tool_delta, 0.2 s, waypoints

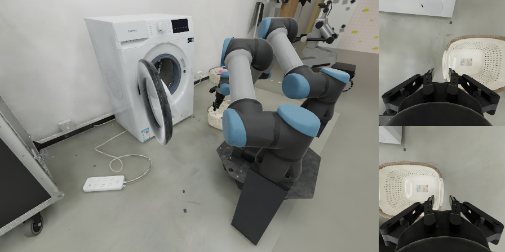R 411 712 1445, -13 99 10, 63 0 78, 42. L 222 716 1215, -14 99 10, 63 1 78, 42. Camera 948, 0 60 80, 100 0 0

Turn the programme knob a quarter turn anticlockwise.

R502501496500500500501 L501503495500500500501
